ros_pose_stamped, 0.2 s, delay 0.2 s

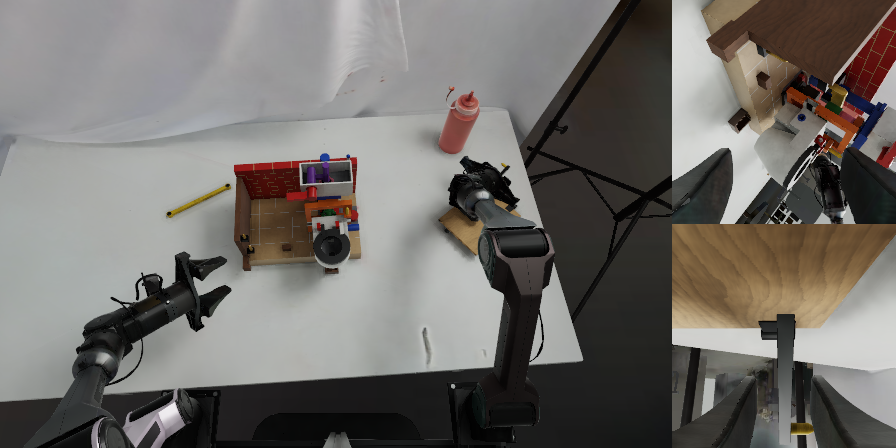R 530 -427 47, 50 -63 -59, 78 63 -1, 31. L 249 217 164, 60 -64 -48, 61 -1 79, 61. Camera -7 -10 940, 42 0 -91, -3 -100 -1
right_pose: {position: {x: 0.5301, y: -0.4274, z: 0.0466}, orientation: {x: 0.383, y: 0.807, z: -0.197, w: 0.405}}
right_gripper: {position: 0.0307}
left_pose: {position: {x: 0.2495, y: 0.2172, z: 0.1639}, orientation: {x: 0.708, y: 0.489, z: 0.078, w: 0.504}}
left_gripper: {position: 0.0608}

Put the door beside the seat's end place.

right_pose: {position: {x: 0.5309, y: -0.4273, z: 0.0477}, orientation: {x: 0.386, y: 0.805, z: -0.197, w: 0.406}}
right_gripper: {position: 0.0000}
left_pose: {position: {x: 0.2495, y: 0.2172, z: 0.1639}, orientation: {x: 0.708, y: 0.488, z: 0.078, w: 0.504}}
left_gripper: {position: 0.0617}
